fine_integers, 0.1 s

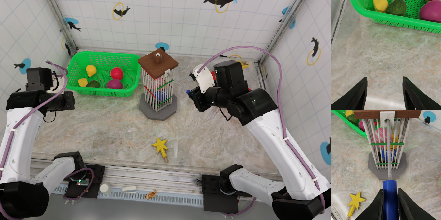R 244 -122 297, 54 52 -66, 70 -72 0, 15. L 231 356 199, 55 12 -83, 21 -98 0, 40. Camera -156 -47 829, 52 2 -85, 8 -100 2
24367,-12228,29734,-24208,-9769,-10901,1545,23072,35634,19883,-29287,-3156,-8985,3998

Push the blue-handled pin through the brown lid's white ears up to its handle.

24841,-11754,29931,-24202,-9623,-11015,799,23087,35623,19906,-29289,-3153,-8995,3982
